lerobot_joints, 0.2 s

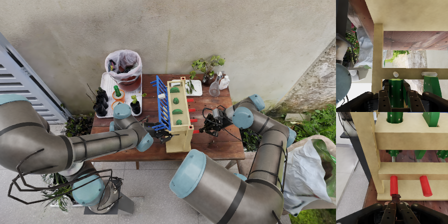R joints 53 -112 137 -86 -61 42, 295 -195 148, -5 64 -76, 100 7 -1, 1. L joints 41 -90 135 -32 -233 -172, 283 -65 171, 6 -98 -18, 100 6 0, 29. Camera -134 -17 1036, 52 0 -85, 0 -100 0
{"right_j1.pos": 53.5, "right_j2.pos": -111.9, "right_j3.pos": 136.5, "right_j4.pos": -85.7, "right_j5.pos": -61.0, "right_j6.pos": 42.1, "right_grip.pos": 1, "left_j1.pos": 40.8, "left_j2.pos": -89.7, "left_j3.pos": 135.0, "left_j4.pos": -32.4, "left_j5.pos": -233.4, "left_j6.pos": -172.1, "left_grip.pos": 33}

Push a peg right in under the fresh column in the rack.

{"right_j1.pos": 52.9, "right_j2.pos": -112.1, "right_j3.pos": 135.6, "right_j4.pos": -84.4, "right_j5.pos": -61.3, "right_j6.pos": 41.5, "right_grip.pos": 0, "left_j1.pos": 40.8, "left_j2.pos": -89.7, "left_j3.pos": 135.0, "left_j4.pos": -32.3, "left_j5.pos": -233.4, "left_j6.pos": -172.1, "left_grip.pos": 32}
